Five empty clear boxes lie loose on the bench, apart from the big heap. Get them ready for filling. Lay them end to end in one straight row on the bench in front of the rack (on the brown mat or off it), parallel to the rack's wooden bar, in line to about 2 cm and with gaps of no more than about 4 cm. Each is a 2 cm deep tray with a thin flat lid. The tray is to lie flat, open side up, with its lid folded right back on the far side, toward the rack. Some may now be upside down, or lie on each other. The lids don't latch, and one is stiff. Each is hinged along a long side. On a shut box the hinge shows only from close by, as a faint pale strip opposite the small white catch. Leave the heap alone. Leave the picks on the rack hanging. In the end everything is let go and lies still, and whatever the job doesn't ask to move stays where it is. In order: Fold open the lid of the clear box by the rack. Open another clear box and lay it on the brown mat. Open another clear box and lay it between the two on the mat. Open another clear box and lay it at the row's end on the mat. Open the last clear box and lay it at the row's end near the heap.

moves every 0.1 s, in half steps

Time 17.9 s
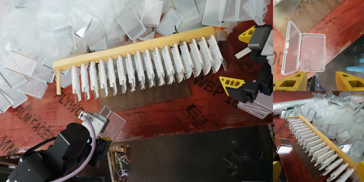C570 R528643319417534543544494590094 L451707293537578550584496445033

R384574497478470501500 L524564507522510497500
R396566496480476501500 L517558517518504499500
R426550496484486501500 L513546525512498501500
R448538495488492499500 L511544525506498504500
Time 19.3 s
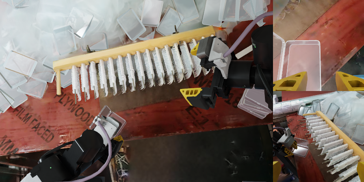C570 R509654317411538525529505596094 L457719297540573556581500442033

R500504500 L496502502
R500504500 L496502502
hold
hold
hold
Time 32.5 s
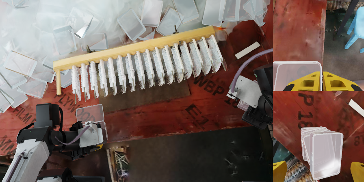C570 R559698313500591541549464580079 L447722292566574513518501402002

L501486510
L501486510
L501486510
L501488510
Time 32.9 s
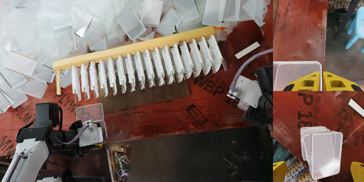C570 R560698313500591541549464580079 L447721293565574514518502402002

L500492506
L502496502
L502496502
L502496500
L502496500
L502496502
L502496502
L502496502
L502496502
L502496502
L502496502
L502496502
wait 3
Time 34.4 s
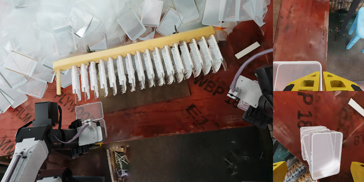C570 R560698313500591541549464580079 L447720293566574514518503402002

hold
hold
R502504508490502505500 L502514496498500498499
R507510514480502509500 L502528492
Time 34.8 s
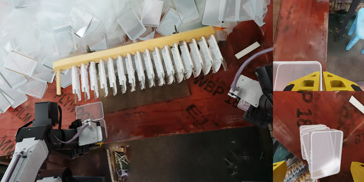C570 R561699313502593537550467580079 L447720294566573514518503402002

R507512524471502516509 L503540486494500498499
R500508532467500524509 L505550476492500498499
R494508536466498530510 L505546476492500498499
R490512535466496532506 L503538478492500498499
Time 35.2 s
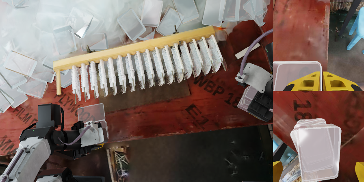C570 R566703318497599517556488582091 L447725293567573514518503402002

R483518527476494527500 L503532480492500498499
R477524521487494523500 L503528482494500498499
R475526511495494516500 L503522482494500498514
R475526511501496512500 L501520482494500500505
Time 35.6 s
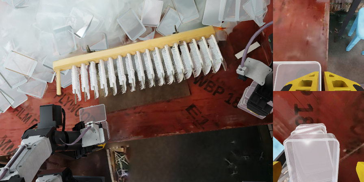C570 R565708321490599509556498583093 L448727293568572514518502402007

R480520503501498510500 L501518480494500502520
R484514495496498508500 L499518480494500502517
R484506495496498508500 L499516480494500502518
R484504497498498508500 L499514482494500504507
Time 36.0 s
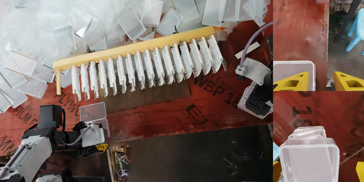C570 R565709321490599509556499583093 L448727293568572514518502402030

R484504497498498508500 L497506488502500504500
R484504497498498508500 L496498496508498506500
R484502497498498508500 L495482512524498507500
R484502497498498506500 L493468520537498508500
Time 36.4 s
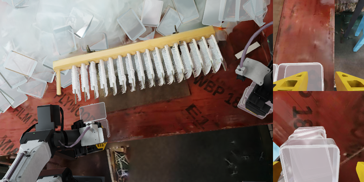C570 R565709321489599508556499583093 L448723297567570523518514403032

R486504497498498506500 L499450514525500519500
R486502497498498506500 L502438502509500526500
R486504497498498506500 L500432502494494532500
R486504497498498506500 L492434506488488535500
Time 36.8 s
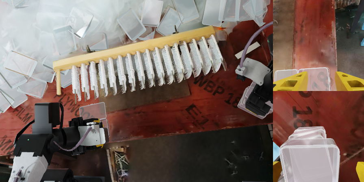C570 R565709321489599508556499583093 L449711296561575524512521403032

R486502497498498506500 L488466505487484527500
R486504497498498506500 L484494507495486518500
R486502497498498506500 L486510503495488512500
R486502497498498506500 L490510501497492510500
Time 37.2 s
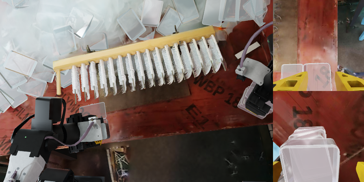C570 R565709321489599508556499583093 L448707297555580524514520403032

R486502497498498506500 L494508500498494508500
R486504497498498506500 L494506500498496506500
R486504497498498506500 L496506500498496506500
R486504497498498506500 L496506500498496506500
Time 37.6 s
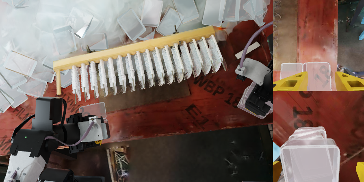C570 R564709321489599508556499583093 L448708297554581524515519403032

R488504497498498506500 L496506500498496506500
R488504497498498506500 L496504500498498506500
R488504497498498506500 L496504500500498506500
R488504497 L496504500
R490504497 L496504500
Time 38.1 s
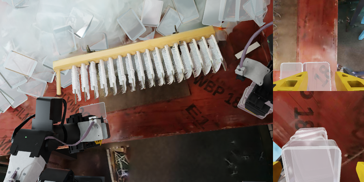C570 R564710321488599508556500583093 L448708297554581524515519403032

R492502498 L496504500
R494502498 L496504500
R496500500 L496504500
R496500500 L496504500
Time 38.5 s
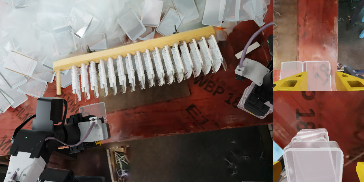C570 R563710321487599508556501583093 L448708297552582525515520403032

hold
hold
hold
hold
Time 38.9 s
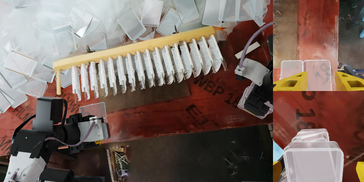C570 R563710321487599508556501583093 L447708297551582525516520403032

R498500500500500500460 L512494493498494492505
R498500500500500500460 L523488487495490484505
R498500500500500500474 L535476478490482471511
R498500500500500500487 L545472473484476461509
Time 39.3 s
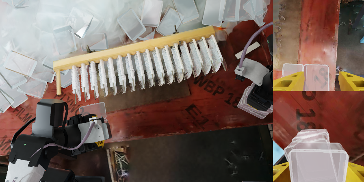C570 R563710321486599508555501583059 L450705296554579528520520404041

R498498500500500500487 L549468473479474453513
R498498500500500500488 L551464473473472449509
R490476499 L547460477469472448512
R482456499 L545460477463472446508
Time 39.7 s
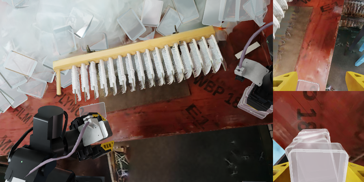C570 R563709320487599506555503584059 L457696294569564535538509408059

R476436501 L539462482459474448511
R474426507508504502490 L537464482457476448508
R458436496513516515490 L533464484455478448511
R441448485518526529490 L531462484453480451508
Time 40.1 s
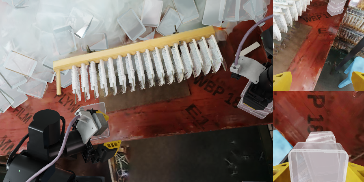C570 R558702319484598508555503583059 L463687293579549537549485414074

R412450465519536549490 L527464486449482451511
R389454450514544565490 L525464489449484453508
R371452443504546578490 L523466489447486453511
R365448444495546586490 L522468491447488453508
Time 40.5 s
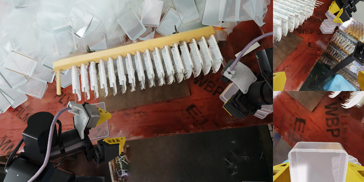C570 R540696315457586526566510575059 L466678293586535537550458424088

R365444446483542591490 L520470491445490455507
R369444447473538594490 L516472491443492455500
R377438453463532592490 L514472491443496457500
R387438456453528591490 L514474493444498459500
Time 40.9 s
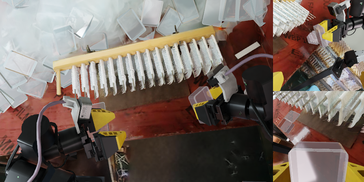C570 R517686310425556534562542566059 L469670293591521535540432438093

R400434468445522587490 L512474493442500461500
R412432473439518586490 L510476495440500461500
R423428480433510582490 L508480498442502465500
R429436486426504578490 L504484500442504469500
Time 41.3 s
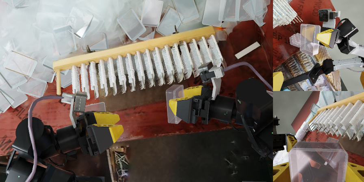C570 R501671308407519532534576555059 L471662292595509531523414455093

R439444489426498570490 L502490502446504473500
R448446493428494566490 L504494504449504477500
R464458496435492554490 L516502507457504482500
R474468499442492543490 L529510514465504488500
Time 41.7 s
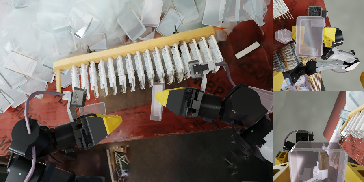C570 R492660307404492525501594534059 L472657292596502526510405471093

R488486501457496524490 L533518516476502495500
R494494502471500512490 L531526522482496499500
R500496504482502507490 L517522521488492501500
R502494504490504505490 L507522520492490502500
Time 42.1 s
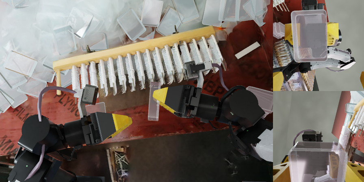C570 R490659306404488524493598521059 L477658292597502523507403478093

R502496506494504504490 L499520518494492502500
R502496506496504502490 L499520514496494502500
R502496506496504502490 L501520512496494502500
R502496506496506502490 L501520512496496502500
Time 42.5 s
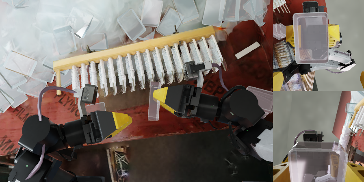C570 R490659306404488524493598520059 L477658293597502525507402479093

R502496506496506502490 L501520512496496504500
R502496506496504502490 L501520510
R502496506496504502490 L501518510
R502496506496506502490 L501518510
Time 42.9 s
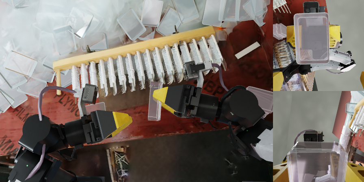C570 R490659306404488524493598520059 L477658293597502525508402480093

R502496506496506502490 L499518510
R502496506496506502490 L499518510
R502496506496504502490 L501518510
R502496506496506502490 L500518508
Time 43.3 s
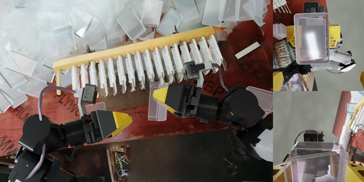C570 R490659306404488524493598520059 L477658293597502525508402480093

R502496506496506502490 L501518510
R502496506496506502490 L499518510
R502496506496506502490 L499518510
R502496506496506502490 L501518510
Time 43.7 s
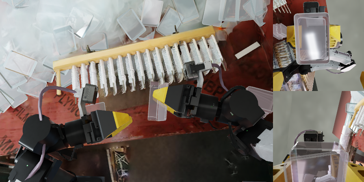C570 R490659307404488524493598520059 L477658293597503525508402480093

R502496506 L500518508
R502496504 L500518508
R502496502 L499518510
R502496500 L499518510
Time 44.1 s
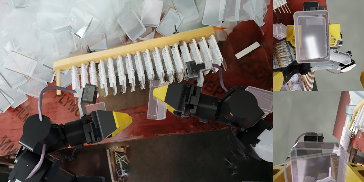C570 R490659307404488526493598518059 L477658293597503525508402480093

R502496498 L498518508
R502496498 L500518508
R502496498 L500516508
R502496498 L515520515496496500500
R502496498 L531524522494498498500
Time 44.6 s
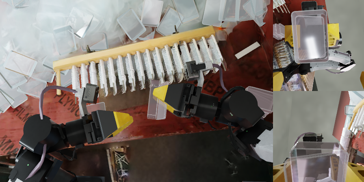C570 R490659307404488527493598518059 L478658293597502525507402479093

R502496498 L544530528490498499500
R502496498 L548538531486494503500
R502496498 L544534530488492503500
R502496498 L540526528494490502500
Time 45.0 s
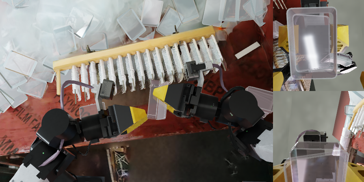C570 R490659307404488527493598518059 L487660295598501521505402482093

R502496498 L521520525496490502500
R502496498 L509514520498490502500
R500496498 L501508516500492502500
L498504508502494500500
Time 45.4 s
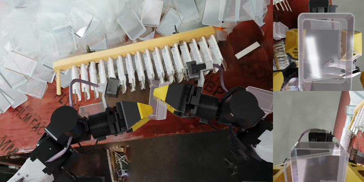C570 R490659307404488527493598518059 L489662297597503524507401485093

L498504508
L500504506
L500504506
L500506506
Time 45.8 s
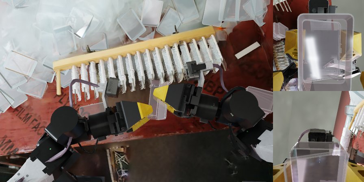C570 R490659307404488527493598518059 L489662297597503524507401485093

L498506506
L498506506
L498506506
L498506506
L498506506
L498506506
L498506506
L500508504
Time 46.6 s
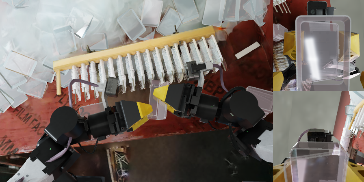C570 R490659307404488527493598518059 L489661298597502525507401484093

L500510504
L500510504
L500510502
L500510502
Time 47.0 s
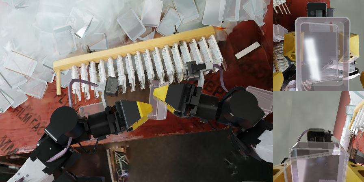C570 R490659307404488527493598518059 L489661298597502525506401484093

L500510502
L500510502
L500510502
L500510502
L500510502
L500510500
L500508500
L500504500
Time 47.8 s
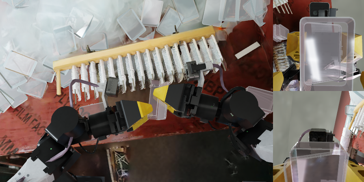C570 R490659307404488527493598518059 L489662298597503526507401485093

hold
hold
L500502500500500502460
L500502500500500502460
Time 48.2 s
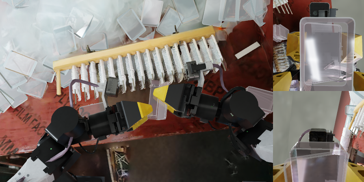C570 R490659307404488527493598518059 L489662298597503526507401485073

L500502500500500502478
R502494500 L500506500498500502492
R502494500 L500506500498500502492
R502494500 L500506500498500502492
R502494500 L500506500498500502487
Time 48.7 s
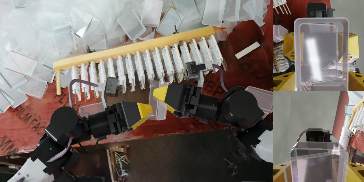C570 R490660307404489527494598518059 L489662298597502526507401484058

R502494500 L500506500
R502494500 L500506500
R502494500 L500506500
R502494500 L500506500
R502494500 L500504500
R502496500 L500504500
R502496500502500502514 L500504500
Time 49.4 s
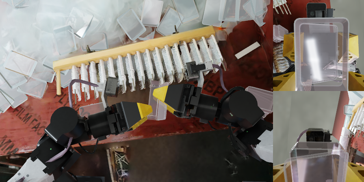C570 R490660307404489527493598518060 L489662298597502526507402484058

R502496502 L500504500
R502498502500500500526 L500504500
R502502502498500498517
R506504500498500498514
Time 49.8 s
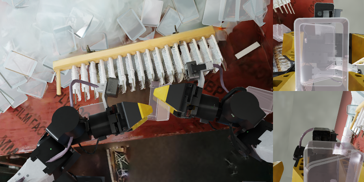C570 R490658307404487526492598520088 L489663298596505526509401486058

R510508499498500498506 L500492500
R536516494 L500494500
R561522489 L500494500
R581524481494502498493 L502492500
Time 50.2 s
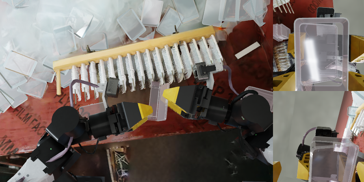C570 R497657305405485527491597522092 L489663298597504526508401485058

R583528477490500501493 L502490502502498500490
R565530474479506517460 L512480505501488510490
R547528473466512534460 L525466509501478520490
R531532484458514534465 L525450513508470530490
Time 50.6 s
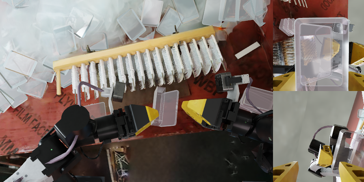C570 R508655299408472528479594526049 L491668296595517526519402494058

R524532501454514531483 L517446521514462535490
R517528517461514520493 L504454528515468521490
R509532524468510508500 L498456532518474505490
R501536524474508499500 L493460526514484497490
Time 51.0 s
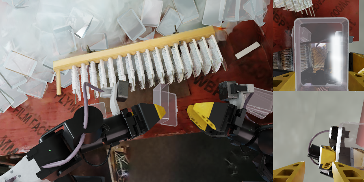C570 R511654297414463536466593515033 L493666298586532539537407495058

R499536518480506497500 L499464514510492495490
R497536516484504495500 L500464508510496495490
R497536514484504493500 L502462506510498493490
R497536514486504493500 L502462504510498493490
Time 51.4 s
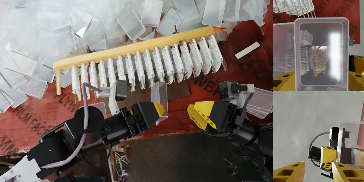C570 R511655298415463537465593514033 L493666299585533541538408495058

R497534514486504493500 L504462504508500494490
R497532512486502495500 L504462502508500494490
R497532512486502495500 L504462502508500494490
R497534512486502495500 L502460502508500494490
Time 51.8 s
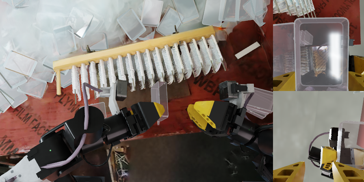C570 R511655298415463537465593513033 L493666299585533541538408495058

R497534512488502495500 L502460502508500494490
R497534512488502493500 L504460502508500492490
R495538512486502493500 L504460502508500492490
R497536512486502493500 L504460502508500492490
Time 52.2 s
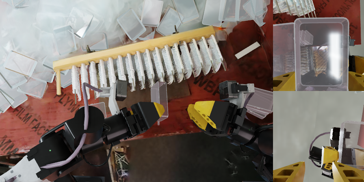C570 R511654298415462537464592514033 L493666299585533541539408495058

R497536512486502493500 L504460502508500492490
R497536512486502493500 L504460502508500492490
R497536512486502493500 L504460502508500492490
R497536512486502493500 L504460502508500492490
R497536512486502493500 L502466502508500494490
R497532512488504493500 L502478502506500496490
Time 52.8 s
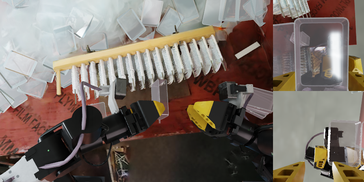C570 R511657298415465538466594511033 L493663299585531542536407493058

R497522510492504494500 L500488502
R498510506 L500490500
R498506504 L500490500
R498506502 L500490500
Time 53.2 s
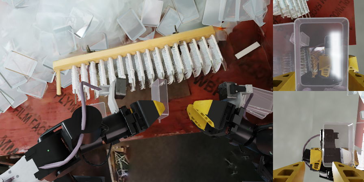C570 R511658299415466540467594509033 L493662299585530542536407493058

R498506502 L500490500
R478502509498500502500 L500490500
R459498516496500504500 L500492500
R437490528496502506500 L500494500
R430472534499504512500
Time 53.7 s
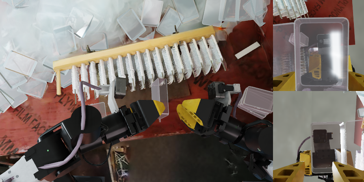C570 R504660301414468540467594505033 L493662299586530542536407492058

R436466536501506512500
R446468535500506508500
R458466528502506506500
R461468524504504504500
